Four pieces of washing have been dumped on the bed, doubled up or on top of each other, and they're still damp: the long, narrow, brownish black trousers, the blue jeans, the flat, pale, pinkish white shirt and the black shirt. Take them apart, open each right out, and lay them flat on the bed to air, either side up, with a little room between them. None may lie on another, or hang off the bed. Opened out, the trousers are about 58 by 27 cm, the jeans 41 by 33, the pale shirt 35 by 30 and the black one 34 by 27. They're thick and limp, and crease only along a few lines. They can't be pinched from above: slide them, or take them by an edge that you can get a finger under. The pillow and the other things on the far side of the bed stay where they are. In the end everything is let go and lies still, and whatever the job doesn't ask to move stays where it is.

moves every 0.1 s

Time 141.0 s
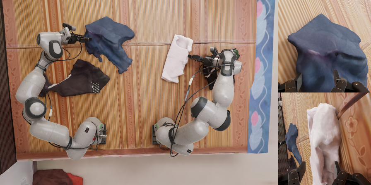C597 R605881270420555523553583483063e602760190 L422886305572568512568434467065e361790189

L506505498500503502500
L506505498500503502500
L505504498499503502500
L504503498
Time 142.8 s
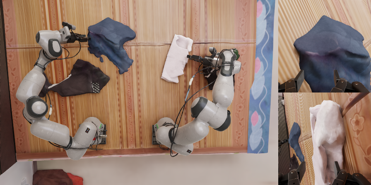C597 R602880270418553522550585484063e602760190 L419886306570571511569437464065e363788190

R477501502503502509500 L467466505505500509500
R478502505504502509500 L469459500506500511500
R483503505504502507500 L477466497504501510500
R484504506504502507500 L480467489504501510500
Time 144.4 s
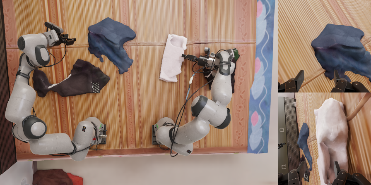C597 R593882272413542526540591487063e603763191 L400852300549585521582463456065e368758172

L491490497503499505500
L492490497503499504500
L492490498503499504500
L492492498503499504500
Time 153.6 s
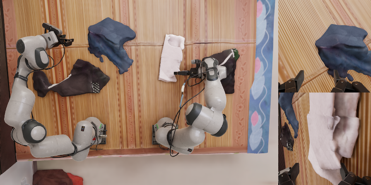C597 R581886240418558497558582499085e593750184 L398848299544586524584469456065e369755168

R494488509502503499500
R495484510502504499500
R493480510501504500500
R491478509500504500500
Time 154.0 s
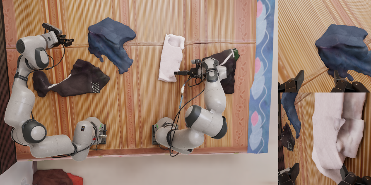C597 R580882241419559498559581500085e591747182 L398848299544586524584469456065e369755168

R488474509500504500494
R485471509500503501494
R481467510500503501489
R477465510499503501494
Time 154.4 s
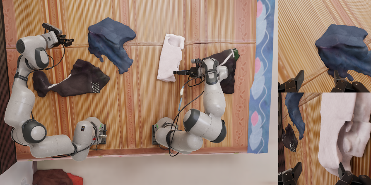C597 R578875242420559499559580501074e588743178 L398848299544586524584469456065e369755168

R472465511499503501488
R469466511499503502493
R470473510499503502488
R475480509499504502494
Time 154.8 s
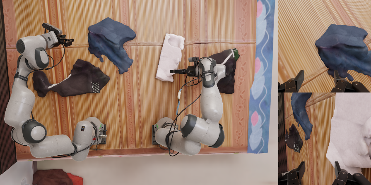C597 R571867244420560498560580501062e584739173 L398848299544586524584469456065e369755168

R481487508499504502494
R485491508499504502500
R487493509499504502500
R487493510500504502500
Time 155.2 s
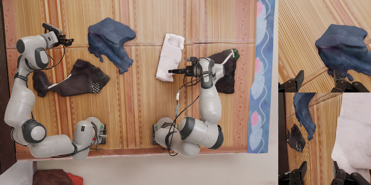C597 R567865244420559498559581501058e583738171 L398848299544586524584469456065e369755168

R487493510500504501500
R489493510500504501500
R492495509499504501500
R494496509499504501500
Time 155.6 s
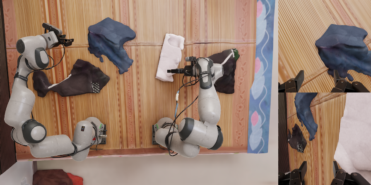C597 R565864244419559498559581501058e582737171 L398848299544586524584469456065e369755168

R496497509499504501500
R496498509500504501500
R496498509500504501500
R497498508500504501500
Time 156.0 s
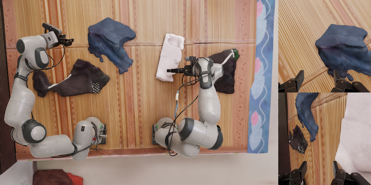C597 R564863245419558499558581500058e582737171 L398848299544586524584469456065e369755168

R499499506
R501501504
R502501502
hold
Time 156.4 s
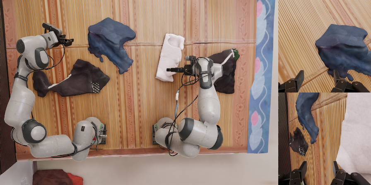C597 R564863247419558501558581499058e582737171 L398848299544586524584469456065e369755168

hold
hold
hold
hold
hold
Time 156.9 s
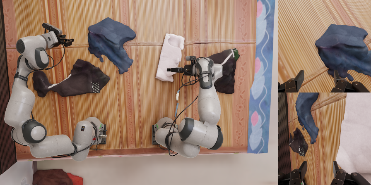C597 R564863247419558501558581498058e582737171 L398848299544586524584469456065e369755168

R512502506500502502511
R526504513501505504511
R527504514501505505508
R535509520501506507511
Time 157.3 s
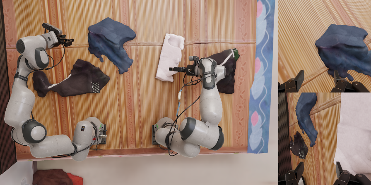C597 R569863248418557506557582495069e584738171 L398848299544586524584469456065e369755168

R538512524501506509512
R530512521501503509512
R532517523501503510509
R533521525502504510505
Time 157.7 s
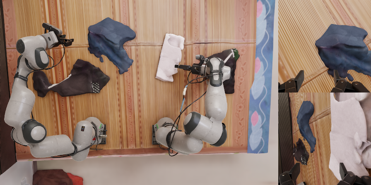C597 R578866253416553513552585492084e590742176 L398848299544586524584469456065e369755168

R526518521502503509500
R525521520502503509500
R522523518502502509500
R520523517502502508500
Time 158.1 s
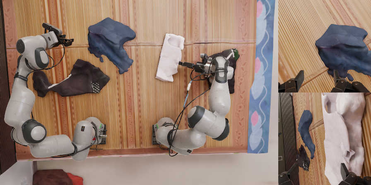C597 R585871258414548519546588489086e595748181 L398848299544586524584469456065e369755168

R515518513501501507500
R510518510501500506500
R506517508502500506500
R504516507502500506500
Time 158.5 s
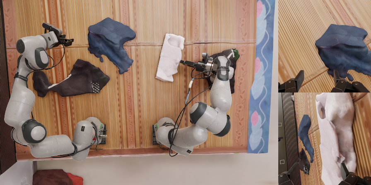C597 R588876261413545523543589488086e599753185 L398848299544586524584469456065e369755168

R503515506502499506500
R503514505502499505500
R503513505502499505500
R502513505502499505500
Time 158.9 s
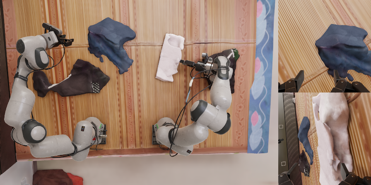C597 R588879262413543525541590487086e601756187 L398848299544586524584469456065e369755168

R502512505502499505500
R502510505502499504500
R502508504502498504500
R501505503502498503500
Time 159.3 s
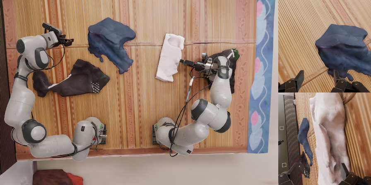C597 R588882262413542526539591486086e602758188 L398848299544586524584469456065e369755168

R501503503502498503500
R501503503502498503500
R501503502502497503500
R501503502502498503500
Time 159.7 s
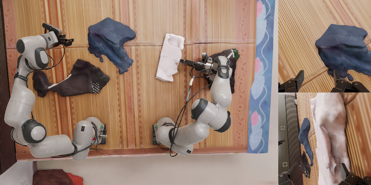C597 R588882263412540525538592488086e602759188 L398848299544586524584469456065e369755168

R501504501
R501503500
hold
hold
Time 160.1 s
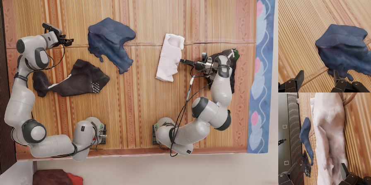C597 R588883263411538525536592489086e604761190 L398848299544586524584469456065e369755168

R500498499
R500498499
R500498498
R500498498
R500498498
R499498498
R499498499
R499498499
R499498499
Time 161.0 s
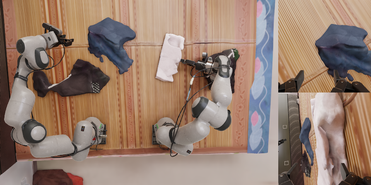C597 R589883263411538525536592489086e604761190 L398848299544586524584469456065e369755168

R498499498
R498499498
R498500498
R499500498
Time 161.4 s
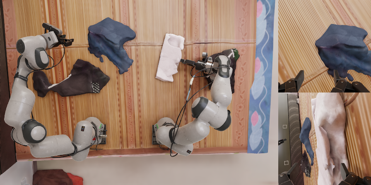C597 R589882263411538525537592489086e603760190 L398848299544586524584469456065e369755168

R499501498
hold
hold
hold
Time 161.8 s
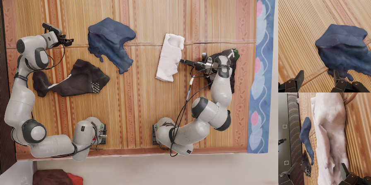C597 R588882263411538525537592489086e603760190 L398848299544586524584469456065e369755168

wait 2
R496500502
R491501503
R487500505
R485500506
R486499506
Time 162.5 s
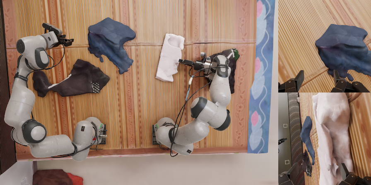C597 R586882263411538524536593489086e602760190 L398848299544586524584469456065e369755168

R488498506
R490496506
R492494506
R493491506
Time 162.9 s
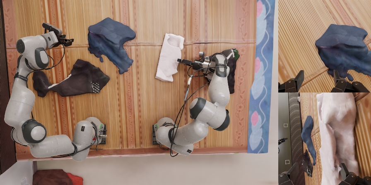C597 R582880264410537524536593490086e600758190 L398848299544586524584469456065e369755168

R492490505
R492488505
R491487505
R491486506
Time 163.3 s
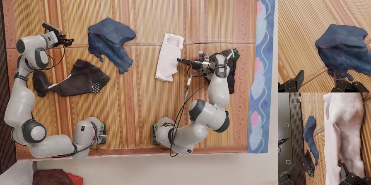C597 R581876264410537524536593490086e599756188 L398848299544586524584469456065e369755168

R491485506
R493490505
R495495505
R497499504
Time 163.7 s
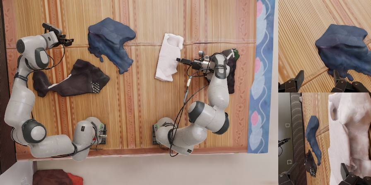C597 R579872265410538524536593490086e597753186 L398848299544586524584469456065e369755168

R498502504
R499503504
R499503505
R499502504
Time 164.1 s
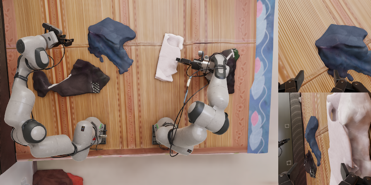C597 R579873265411538524537592489086e597753186 L398848299544586524584469456065e369755168

R500501503
hold
R502499500
R502499500
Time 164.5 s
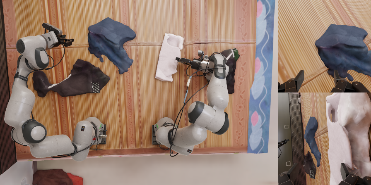C597 R578873266411539525537592489086e597753186 L398848299545586524584469456065e369755168

hold
hold
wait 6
R505503488499499498500
R510505477499499495500
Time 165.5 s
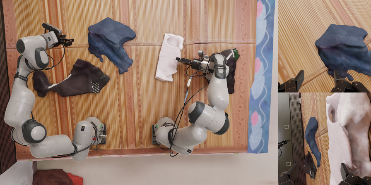C597 R579873265411539525537592488086e597753186 L398848299545586524584469456065e369755168

R513510466498499493500
R514514458498499491500
R511518455498498491500
R507521455499497490500
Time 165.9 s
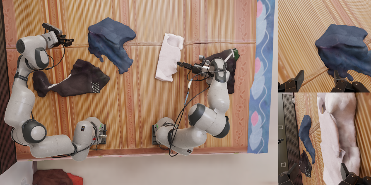C597 R582877257414545526542589485086e596750183 L398848299545586524584469456065e369755168

R503526459499497490500
R500528463499497490500
R499522472499496493500
R496521478499496493500
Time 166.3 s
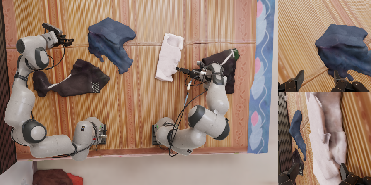C597 R582884248418551525548586483086e596748181 L398848299545586524584469456065e369755168

R495520484500496494500
R496517489500496494500
R493512493500496495500
R491509498501497496500
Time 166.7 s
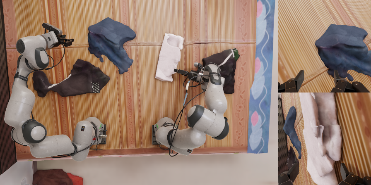C597 R580888245419554523551584482086e595748182 L398848299545586524584469456065e369755168

R493506499501497497500
R492504501501498498500
R492503503
R492502503
